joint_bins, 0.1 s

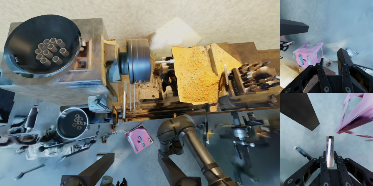R joints -72 -217 -85 25 97 -120, 228 -337 162, -15 11 -98, 67 74 -2, 31. L joints -195 -191 -126 43 109 42, -101 113 422, 31 -2 -95, -50 85 -18, 54. Camera 343 -60 1646, 27 2 -96, 1 -100 -1

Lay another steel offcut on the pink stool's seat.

139 139 110 136 127 124 1 128 128 128 128 128 128 156
